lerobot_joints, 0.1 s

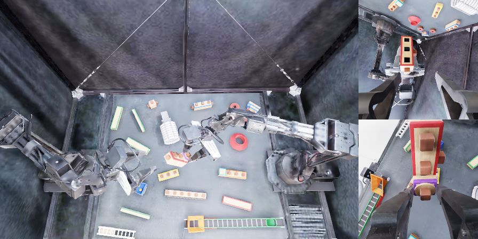R joints -16 -2 6 42 59 -51, 6 2 279, -42 61 -68, 89 44 -15, 30. L joints -36 -29 28 61 68 -90, -25 134 344, 45 -77 -45, 80 57 -18, 59. Camera -188 18 1056, 40 2 -92, 0 -100 -2
{"right_j1.pos": -16.5, "right_j2.pos": -2.0, "right_j3.pos": 5.6, "right_j4.pos": 41.6, "right_j5.pos": 58.5, "right_j6.pos": -51.5, "right_grip.pos": 51, "left_j1.pos": -35.6, "left_j2.pos": -28.6, "left_j3.pos": 28.3, "left_j4.pos": 60.6, "left_j5.pos": 68.3, "left_j6.pos": -89.7, "left_grip.pos": 99}

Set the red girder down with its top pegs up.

{"right_j1.pos": -17.7, "right_j2.pos": -3.1, "right_j3.pos": 6.7, "right_j4.pos": 50.2, "right_j5.pos": 56.6, "right_j6.pos": -57.4, "right_grip.pos": 0, "left_j1.pos": -35.4, "left_j2.pos": -24.1, "left_j3.pos": 27.2, "left_j4.pos": 67.8, "left_j5.pos": 64.0, "left_j6.pos": -92.9, "left_grip.pos": 99}
